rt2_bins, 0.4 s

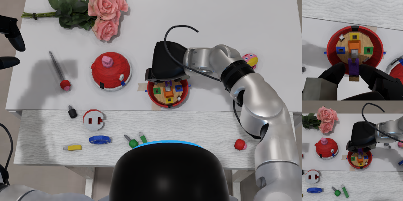R 346 1 77, 12 0 -99, -9 100 -1, 21, tips -9 63 126, -13 92 123, -48 36 55. L 301 274 308, -4 -61 -79, 89 -38 24, 13, tips 16 75 122, 16 94 127, 51 47 52. Camera -1 2 845, 35 5 -93, -1 -100 -6

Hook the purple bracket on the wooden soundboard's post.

0 127 128 141 128 129 127 180 128 128 128 128 128 128 128 128 128 128 128 128 128 128 128 215 128 128 128 128 128 128 128 128 128
